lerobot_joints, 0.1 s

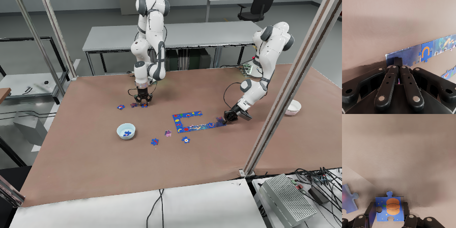R joints 64 15 -52 -164 64 166 131, 317 -549 12, 0 0 -100, 1 100 0, 44. L joints -20 56 -22 -87 -29 157 -6, 587 7 16, 1 -57 -82, 1 -82 57, 0. Camera 1492 -486 987, -73 9 -68, 12 99 0
{"right_j1.pos": 64.3, "right_j2.pos": 15.4, "right_j3.pos": -52.3, "right_j4.pos": -163.7, "right_j5.pos": 63.8, "right_j6.pos": 165.9, "right_j7.pos": 130.9, "right_grip.pos": 50, "left_j1.pos": -20.2, "left_j2.pos": 55.9, "left_j3.pos": -22.0, "left_j4.pos": -87.0, "left_j5.pos": -29.0, "left_j6.pos": 156.9, "left_j7.pos": -5.6, "left_grip.pos": 0}

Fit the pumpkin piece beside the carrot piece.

{"right_j1.pos": 64.2, "right_j2.pos": 16.0, "right_j3.pos": -52.1, "right_j4.pos": -163.3, "right_j5.pos": 63.9, "right_j6.pos": 165.7, "right_j7.pos": 130.9, "right_grip.pos": 38, "left_j1.pos": -20.4, "left_j2.pos": 56.5, "left_j3.pos": -21.8, "left_j4.pos": -86.5, "left_j5.pos": -28.9, "left_j6.pos": 156.9, "left_j7.pos": -5.8, "left_grip.pos": 0}
